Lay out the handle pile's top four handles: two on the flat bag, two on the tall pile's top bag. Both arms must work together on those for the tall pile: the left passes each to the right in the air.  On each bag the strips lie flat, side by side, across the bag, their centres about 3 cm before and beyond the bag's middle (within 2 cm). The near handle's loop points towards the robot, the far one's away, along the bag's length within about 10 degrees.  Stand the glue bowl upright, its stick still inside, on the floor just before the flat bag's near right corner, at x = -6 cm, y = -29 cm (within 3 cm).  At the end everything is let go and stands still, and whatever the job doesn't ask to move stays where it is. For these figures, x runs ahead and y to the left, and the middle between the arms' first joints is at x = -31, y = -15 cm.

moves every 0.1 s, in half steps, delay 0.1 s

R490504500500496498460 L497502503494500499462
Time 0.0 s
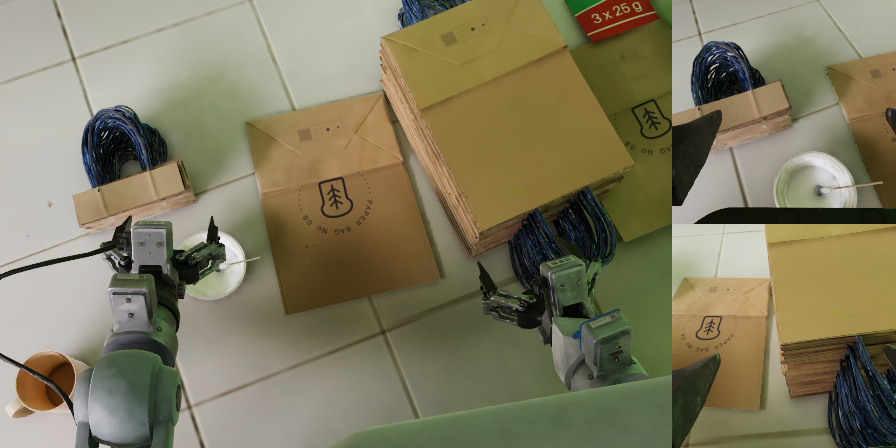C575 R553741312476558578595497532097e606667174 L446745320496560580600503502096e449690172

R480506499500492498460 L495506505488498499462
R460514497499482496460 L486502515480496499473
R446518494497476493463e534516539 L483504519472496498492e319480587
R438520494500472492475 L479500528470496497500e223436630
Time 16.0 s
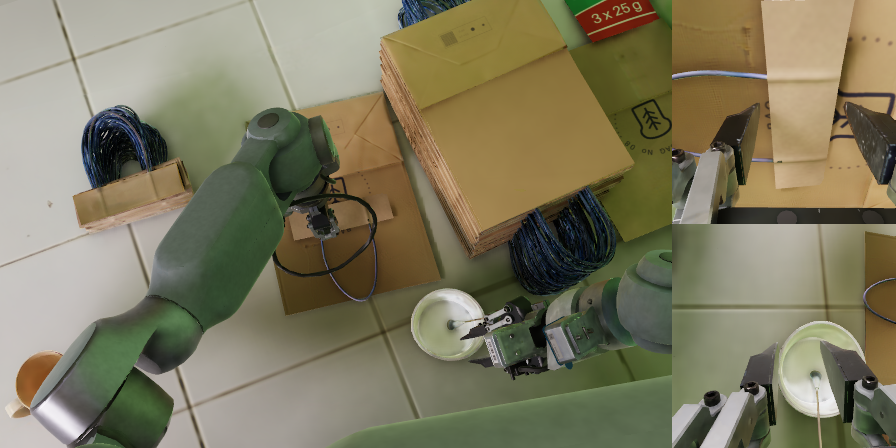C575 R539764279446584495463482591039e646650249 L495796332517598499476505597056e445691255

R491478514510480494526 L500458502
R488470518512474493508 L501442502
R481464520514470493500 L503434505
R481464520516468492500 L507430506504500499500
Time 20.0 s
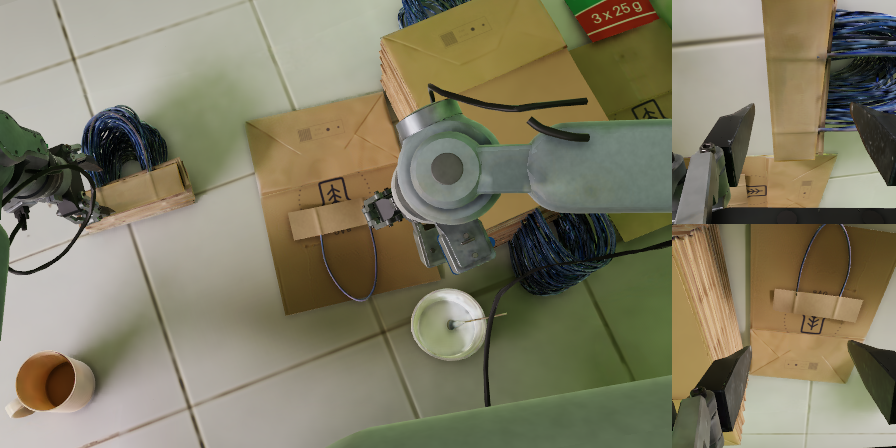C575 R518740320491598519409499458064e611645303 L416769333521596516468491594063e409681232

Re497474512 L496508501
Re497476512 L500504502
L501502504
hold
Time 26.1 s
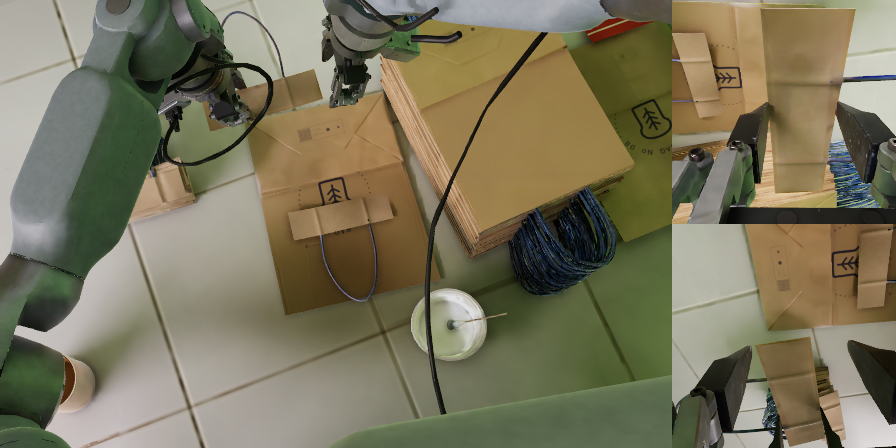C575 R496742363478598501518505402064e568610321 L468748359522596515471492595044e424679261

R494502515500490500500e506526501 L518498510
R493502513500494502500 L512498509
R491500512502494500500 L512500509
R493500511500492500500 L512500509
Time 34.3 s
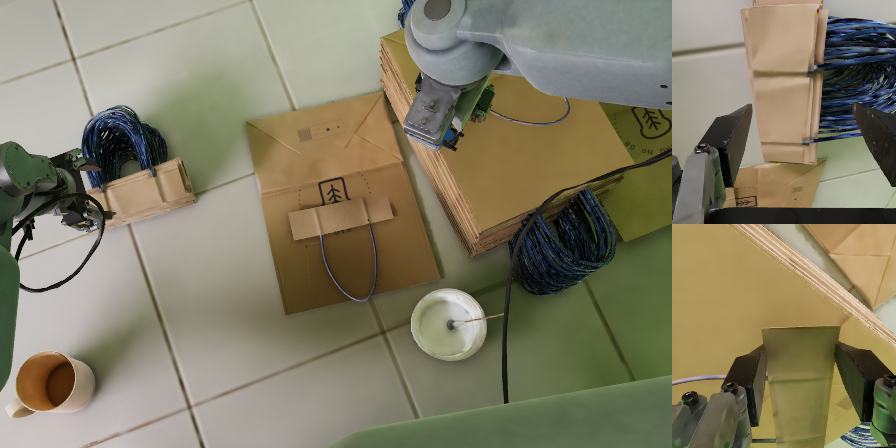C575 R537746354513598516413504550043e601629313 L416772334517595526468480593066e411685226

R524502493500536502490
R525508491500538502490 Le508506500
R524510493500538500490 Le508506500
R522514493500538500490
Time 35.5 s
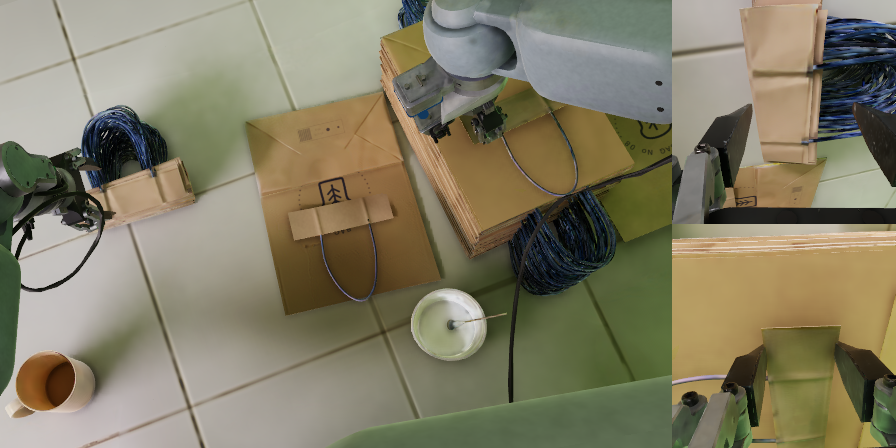C575 R545755353519598507456502590043e601637311 L416772334517595526468480593066e412685226

R503518497
R500516498
R498508500
hold
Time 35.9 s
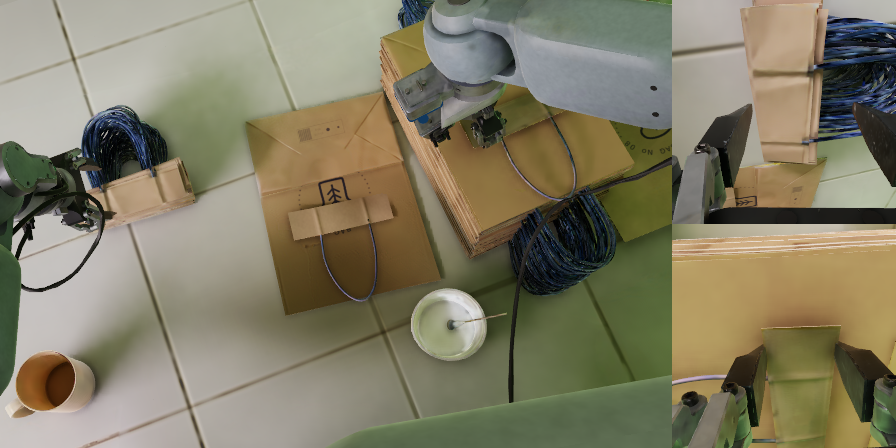C575 R545757353519598506457503590043e601639311 L416772334517595526468480593066e412685226

hold
hold
R500502500500500500514 L502506499
R500502500500500500513 L505512497
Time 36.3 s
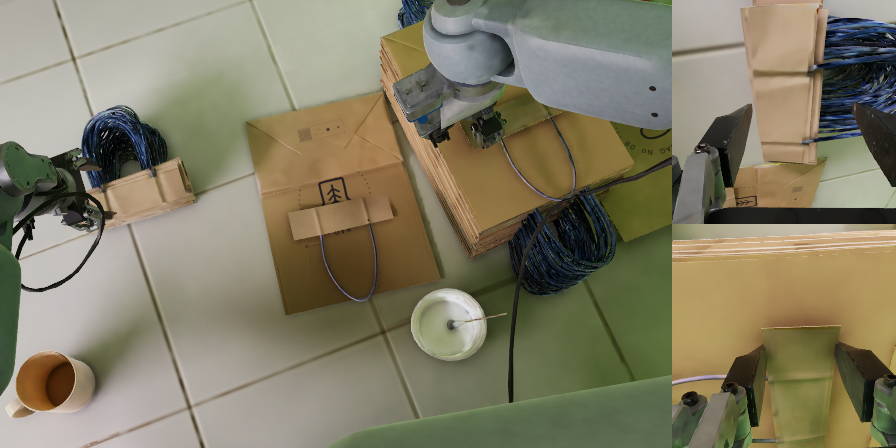C575 R545757353519598506457502590045e601639311 L416772334517595526468480593066e412686226

R500500500500500500509 L505524495500496500500
L506532491
R500478500 L506532491
R500456500 L503528495
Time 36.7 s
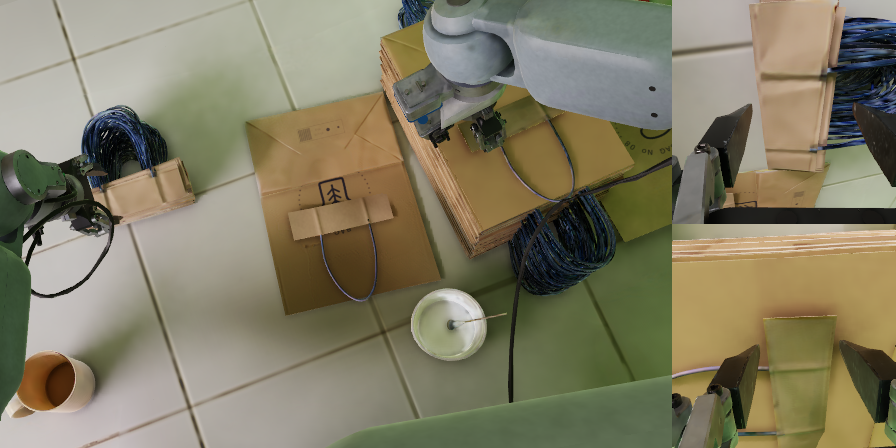C575 R545756352519598506457503590054e601637311 L417777333517595527466480592066e414687225

R500436502 L500520498
R500432502 L499512498
R498448501 L498506500
R498476501
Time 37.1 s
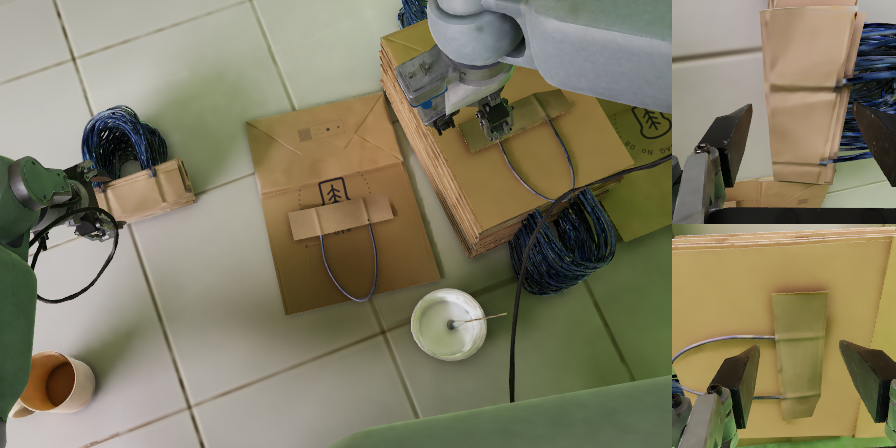C575 R545745353519598506457502590054e604632311 L417779333517595526466481592066e414687225

R500494498
L500502502500500500467
L500502502500500500467
L500500500500500500478
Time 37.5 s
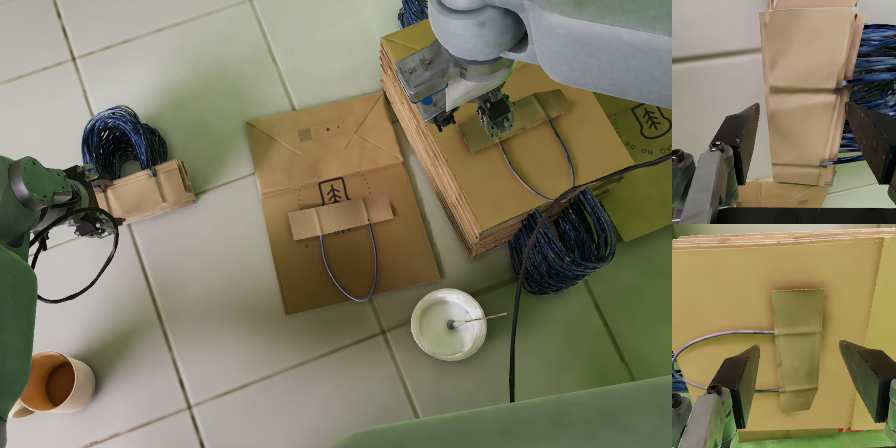C575 R545744353519598506457502590054e604631311 L417780333517595526466481592047e414687225

L500500500500500500488
L500500500500500500488
L500500500500500500488
L500494500
L500488500
Re492484506 L500474500
Re492482506 L500468498
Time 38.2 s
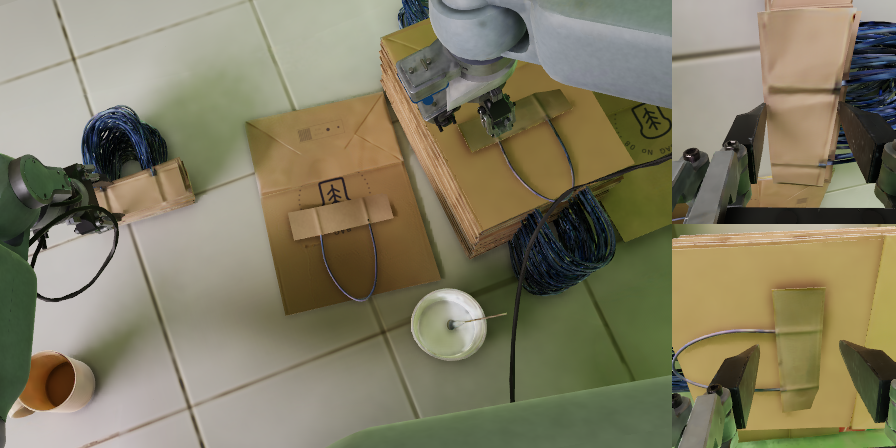C575 R545744353519598506458503591054e604630311 L418777333517595526466481592047e414687225

R503500505 L498466501
L498472501
L498478501
L500482500
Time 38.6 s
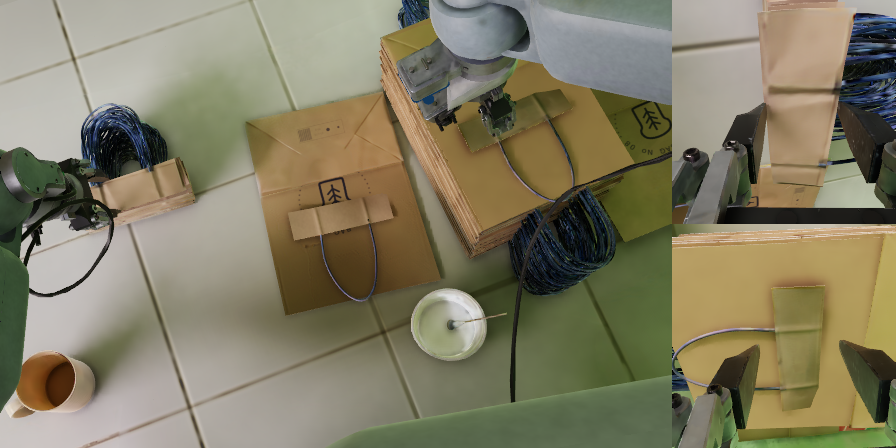C575 R545744353519598506457502590054e604629312 L418772333517595526466480592047e412686224

L498484500
Re492484506 L498482500
Re492484506 L498482500
L498486500
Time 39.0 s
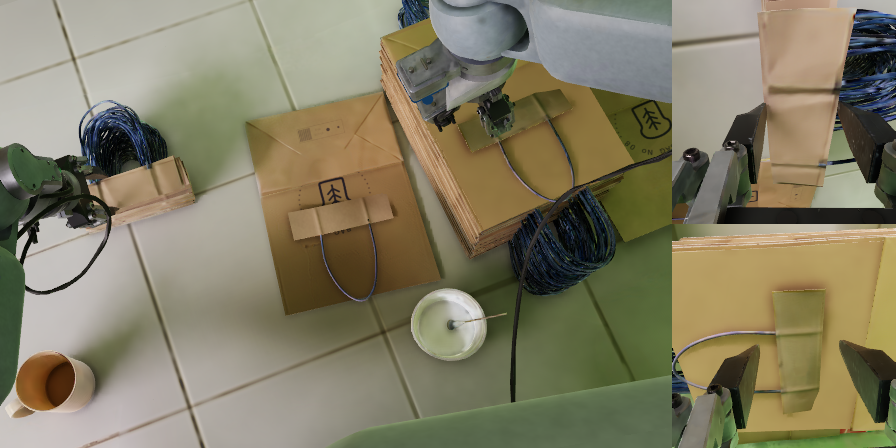C575 R545744353519598507457502590054e603628312 L418769333517595526466480592047e412685224

L498494500
hold
hold
hold
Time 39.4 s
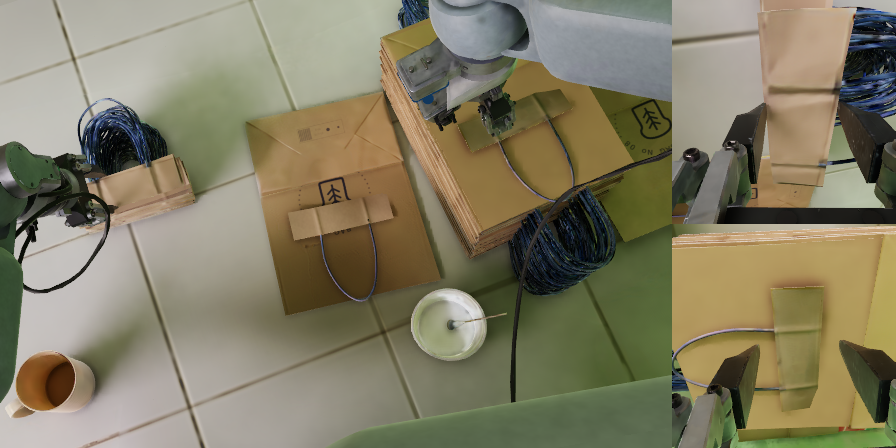C575 R545744353519598506457503590054e603627313 L418769333517595526466480592047e411685224

hold
hold
hold
hold
R494500501500500502514 L506492501
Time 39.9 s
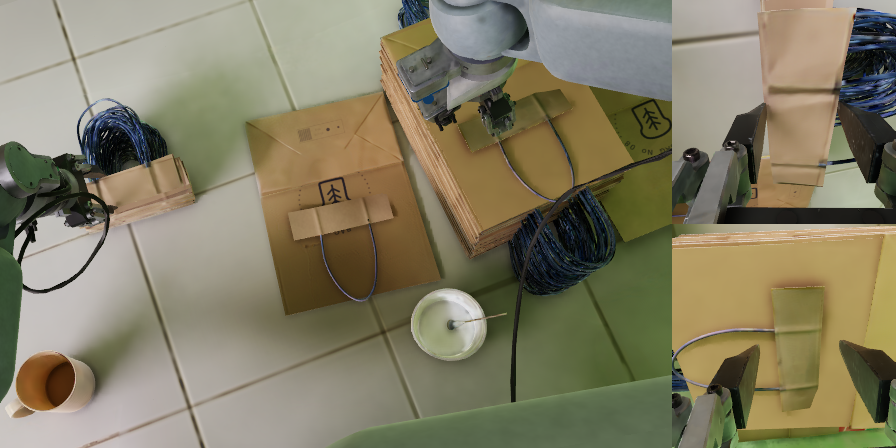C575 R545744353519598506457502590054e602627313 L418769333517595526466480592047e411685224

R487500503500500502514 L512484503
R471498508501502506510 L526472510
R459498509502502511500 L538464515500502500490
R452500511503504513500 L550462522
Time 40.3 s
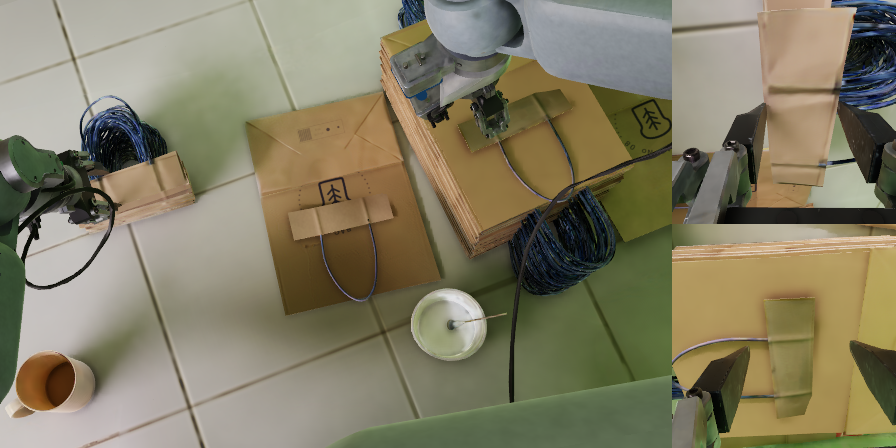C575 R540744354515599507458500591067e601628313 L422764334517595526466481592047e412685225

R448500510503504513500 L555466527502504500490
R448500512503504513500 L557472528
R447500514503504513500 L559476530500504500490e503496531
R447500514503504513500 L559478530e502494535
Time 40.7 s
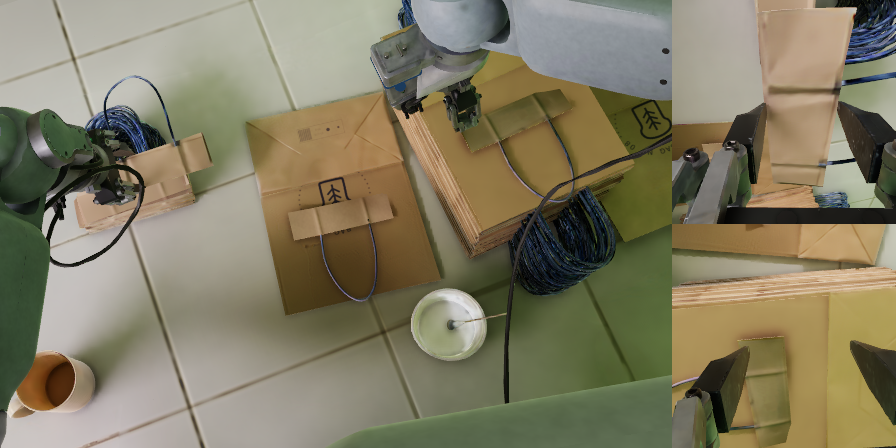C575 R530744357506599509460494592067e600631313 L432758339517595526467481592047e414686229

R448500512503504515500 L556480532500506500490
R448500512503504515500 L559484530
R450500513501504513500 L558486532
R446498512501502513500 L557488530500502500490
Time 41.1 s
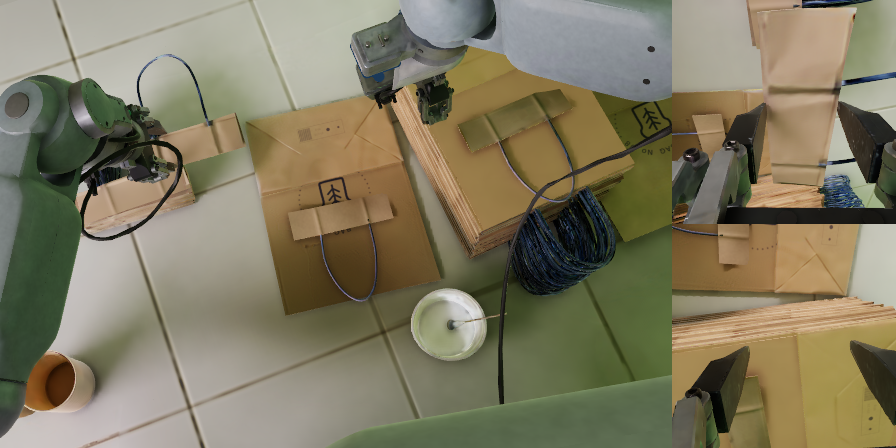C575 R519743360497599511463489592067e597634313 L444754345518595525469481593047e416686237

R447498514503502513500 L556486532e512494538
R450500513503504513500 L554488531500504500490e511492540
R448500512503504515500 L554486533
R448500512503504515500 L554488531
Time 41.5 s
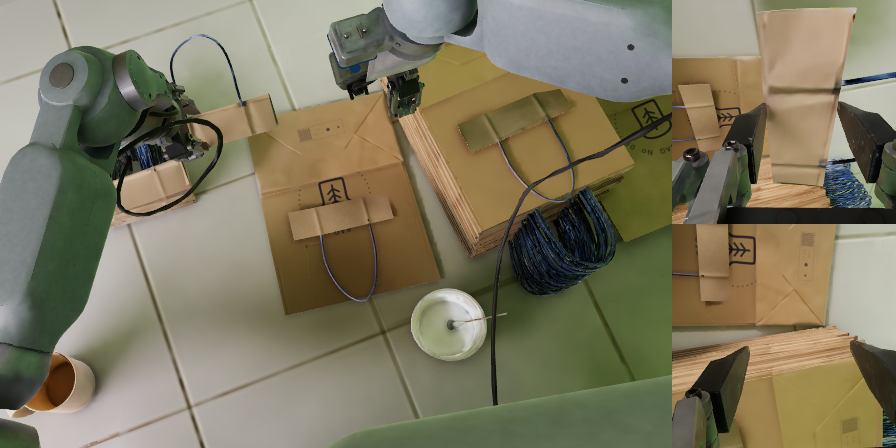C575 R508743363487598513466483593067e594638314 L455751352519595525470481594047e420685244

R450500513501504513500 L555488529500504500490
R470500507500502508500e487500503 L533494518
R473498508503502507500 L527496517
R475500511503502507500 L529496517
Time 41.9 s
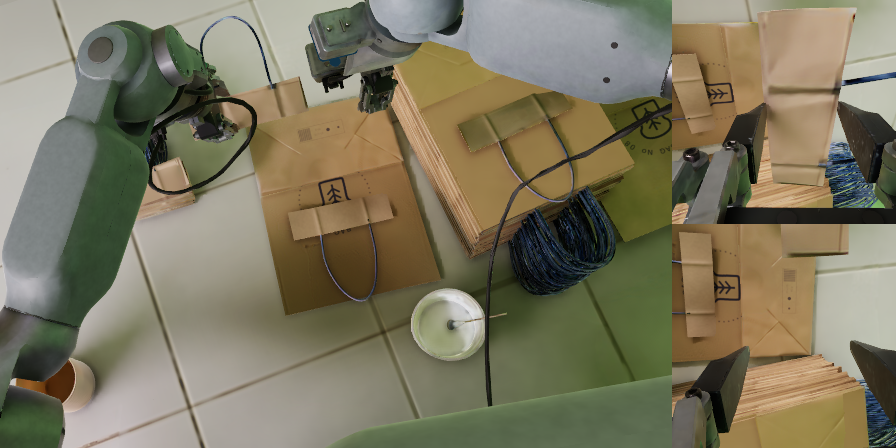C575 R500743365481597515469479593067e591640314 L463749356519595525471481594047e424685251

R470500505500502508500 L537492517
R483500504 L520496511e500490518
R485500505501502504500 L514498509e496490516
R483500504 L512498511
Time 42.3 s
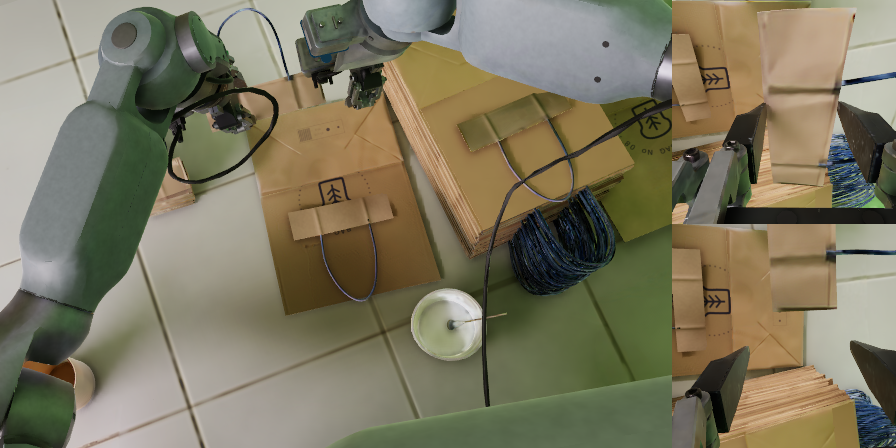C575 R495743366477596516471478593067e590641314 L469748359520595525471482594047e426684254

R485500503499500504500 L516498512
R487498503501502504500 L514498509
R489500504 L510498509
R488500499499500504500e493492504 L512498509500502500490
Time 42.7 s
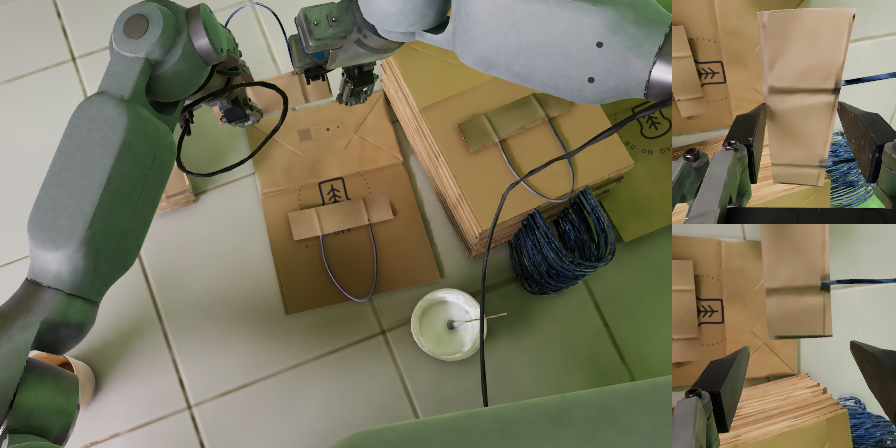C575 R492743366474595516473477593067e589641314 L471747361520595525472481594047e427684256

R485500501e493490504 L515500508
R499500506 L509500504
L504502501
Le491494504
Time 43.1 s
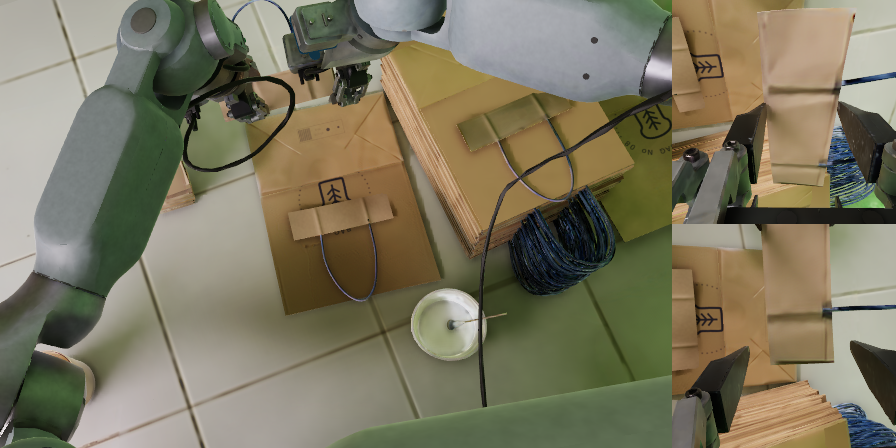C575 R491743367474595516473476593067e588641315 L473747361520595525472481594047e427683258

Le491494504
L497502503
L498502501
L500500502
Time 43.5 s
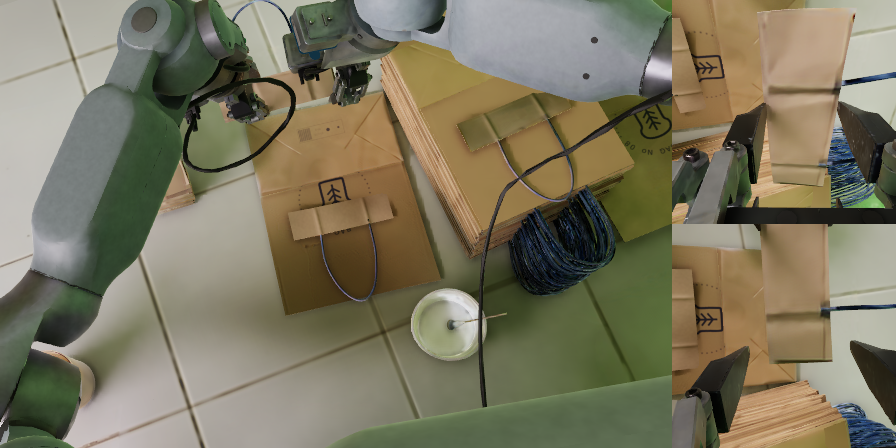C575 R491743367474595516473476593067e588641315 L473747361520595524472482594047e427683258

hold
hold
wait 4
R497510503
R494518507
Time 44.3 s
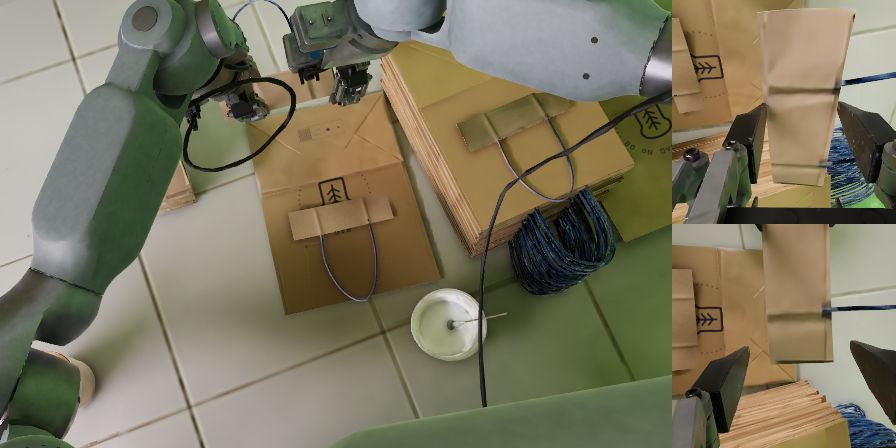C575 R491743367474595516473476593067e588641315 L473747361520595524472481594047e427683258

R495516503
R498514501
R495514503
R495518503
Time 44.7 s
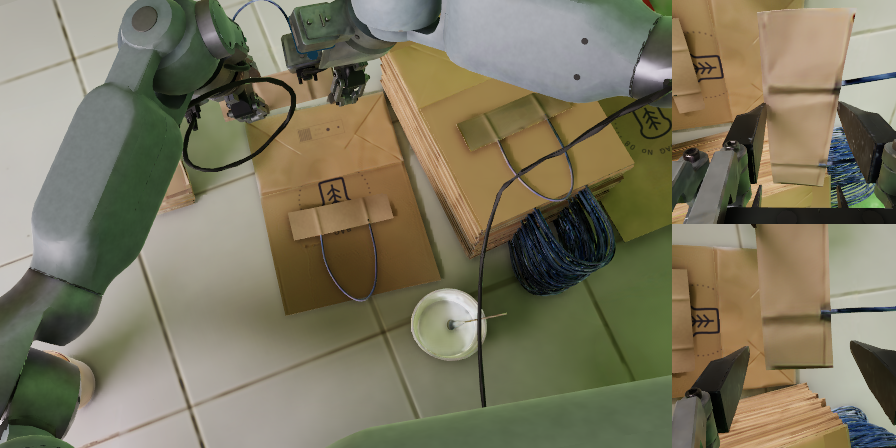C575 R490746368473595516473477593067e586642315 L473747361520595524472481594047e427683258

R495518503
R497512503e491494504
R498510501e491492504
R499510504
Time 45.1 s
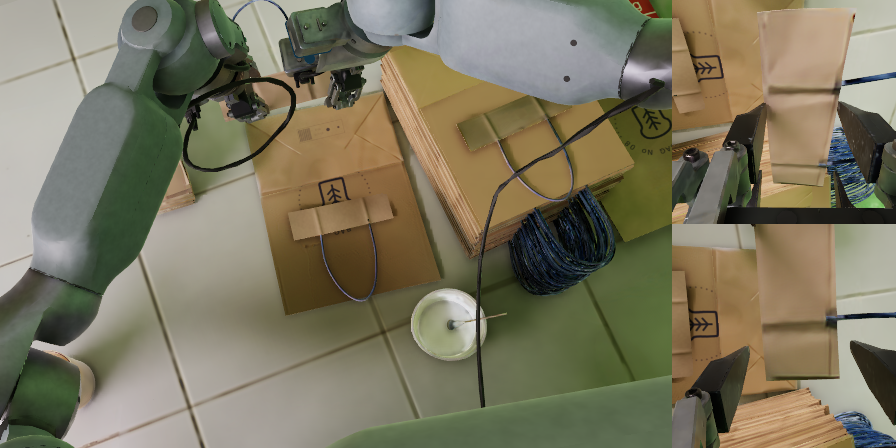C575 R490748369474595516473477593067e584643315 L473747361520595524472481594047e427683258

R498506501502498500466
R498504500500498500466
R499502498500500500475
R500502500500500498487
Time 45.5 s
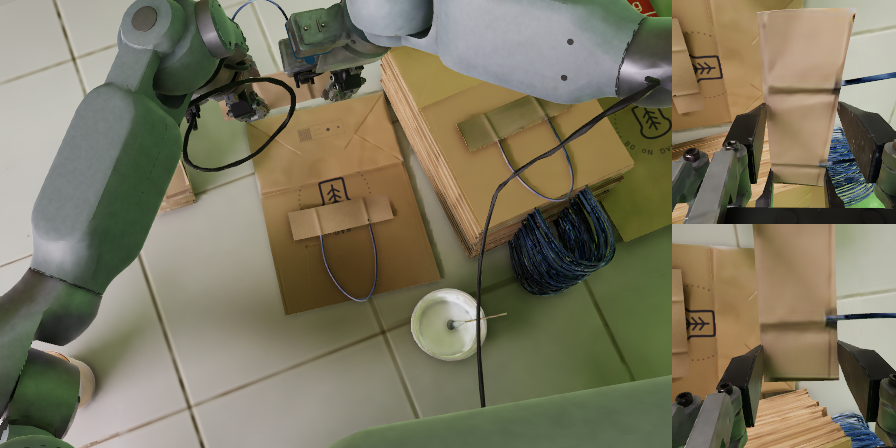C575 R490749369473595516472476593047e583642315 L473747362520595525472481594047e427683258

R500502500500500500487
R500502500500500500487
hold
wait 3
L502500499500500500521
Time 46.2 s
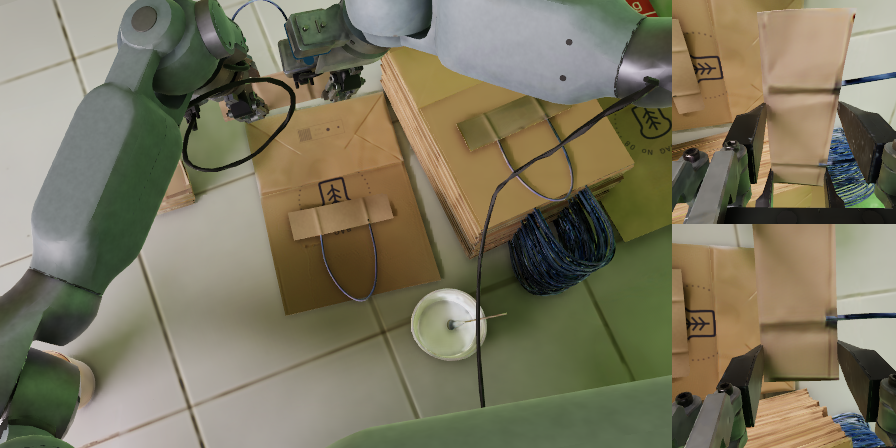C575 R490749369474595516472476593047e583642315 L473747361520595525472481594047e427683258

L502500500500500500521
L502498500502500500516
L500500500500500500505
hold
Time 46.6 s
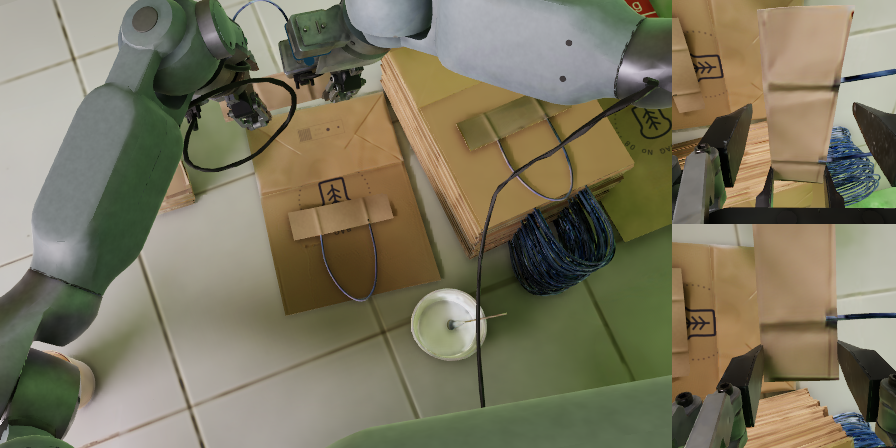C575 R490749369474595516472476593047e583643315 L473747361520595525472481594066e427683258

hold
hold
hold
L500490500
L498480500
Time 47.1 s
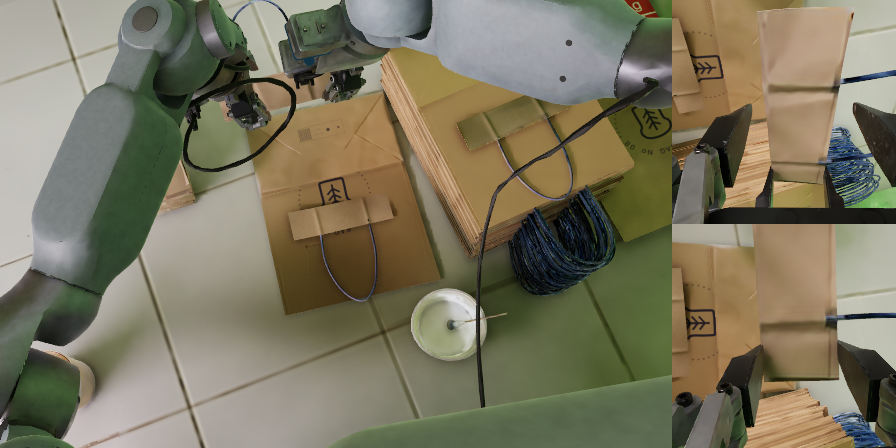C575 R490749369474595516472476593047e583643315 L473747361520595524472482594066e426682258

L483466494
L468460486
R510498502 L453480483
R520498503500498498490 L447502479502498500500
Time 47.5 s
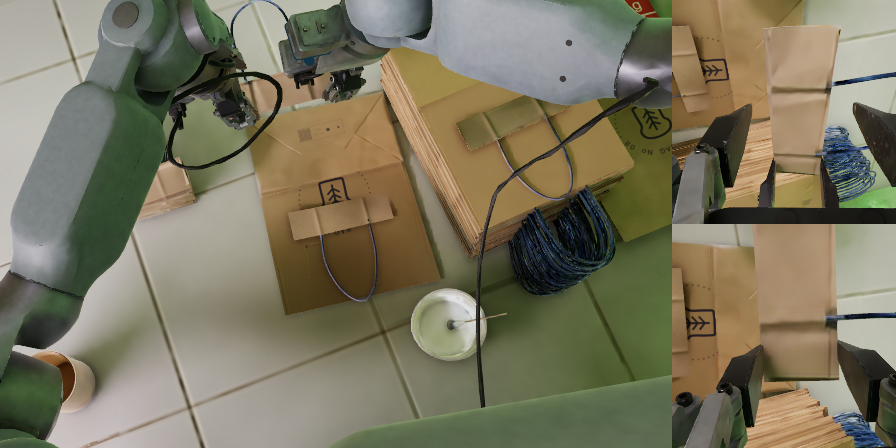C575 R491749369474595516472476593047e585642315 L466741358520595524472481594066e421681254

R542498506 L445522473
R556498507499496498490 L446524475502496500500
R568498508497496495490e533474499 L444526477
R566496509497496495490e533474499 L446526475
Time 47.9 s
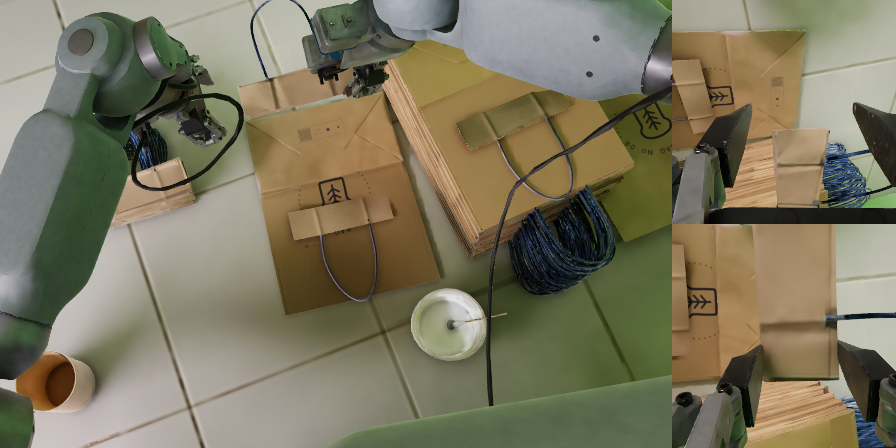C575 R500749370475596515470478593047e590640314 L456746354519595525471481594066e416681248

R566496507497496495490 L446526477500496500500
R568498508499496496490 L444526477
R568498508499494496490 L444528475500496500500
R568498508497496495490 L442528474
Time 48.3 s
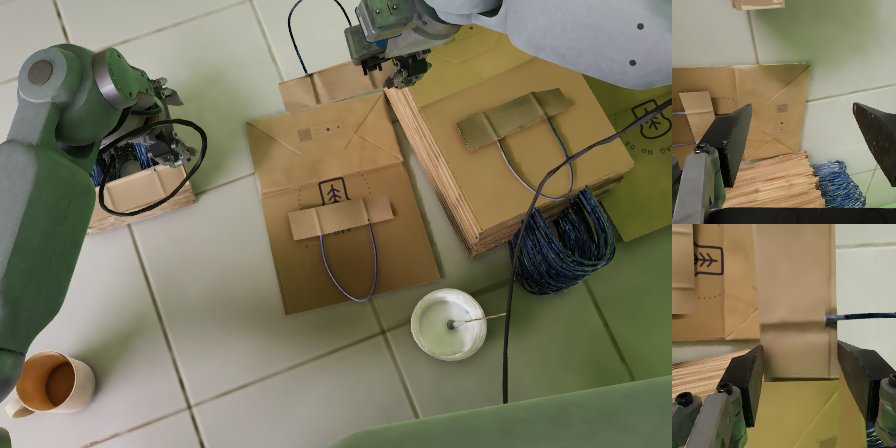C575 R514748372477597513466480592047e597636313 L445751349518595526469481593066e412682241

R568498510497496495490 L442528474500496500500
R570498510 L440528476
R571498511499496496490 L440530474500496502500
R570498508497496495490 L442530474500494502500e499508469
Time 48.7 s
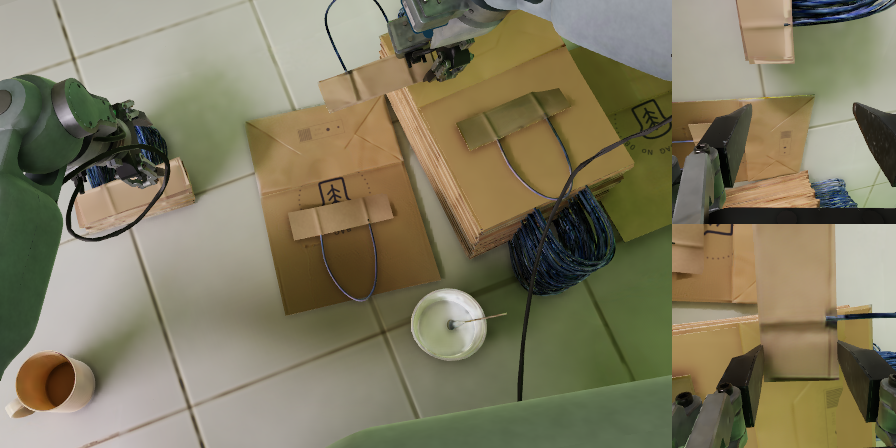C575 R527747374479597511463482591047e603633311 L434757344517595526468480593066e409681234

R568498510497496495490 L444530475e505510470
R571498512e530502484 L444532475
R571498511499498496490e530502484 L446538477500496500500
R566498509497496497490 L448544478
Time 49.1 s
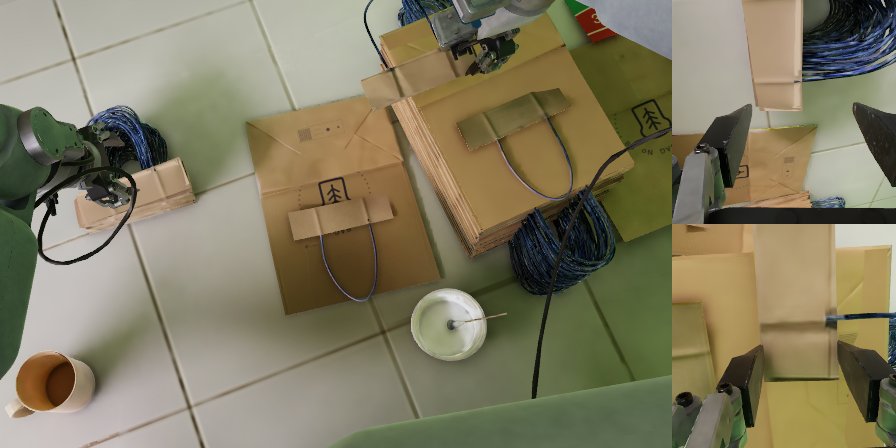C575 R541747376482598509460484590047e608631309 L423763339517595527466480592066e409683229

R566498509 L463552481
R573496513499498496490 L472556487e525520498
R574500509 L487534493e527522500
R568500510499498498490 L499512496
